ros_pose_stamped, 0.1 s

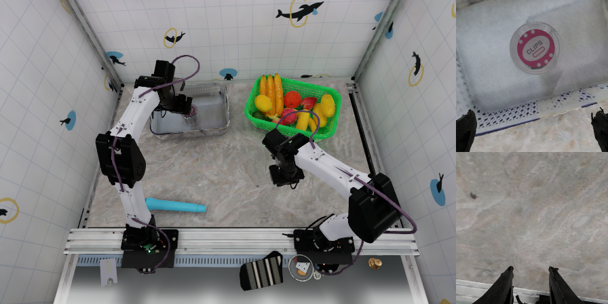R 182 -171 103, -1 0 -100, 19 -98 0, 28. L 460 218 179, 39 -7 -92, -18 -98 0, 92. Camera -176 -29 971, 48 5 -87, 2 -100 -5
right_pose: {position: {x: 0.1819, y: -0.1708, z: 0.1032}, orientation: {x: 0.995, y: 0.095, z: -0.003, w: 0.001}}
right_gripper: {position: 0.0275}
left_pose: {position: {x: 0.4596, y: 0.2178, z: 0.1787}, orientation: {x: 0.975, y: -0.091, z: 0.201, w: 0.018}}
left_gripper: {position: 0.0917}

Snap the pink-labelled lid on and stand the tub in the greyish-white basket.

right_pose: {position: {x: 0.1818, y: -0.1709, z: 0.1032}, orientation: {x: 0.995, y: 0.095, z: -0.003, w: 0.001}}
right_gripper: {position: 0.0284}
left_pose: {position: {x: 0.4625, y: 0.2164, z: 0.1795}, orientation: {x: 0.975, y: -0.092, z: 0.202, w: 0.022}}
left_gripper: {position: 0.0920}
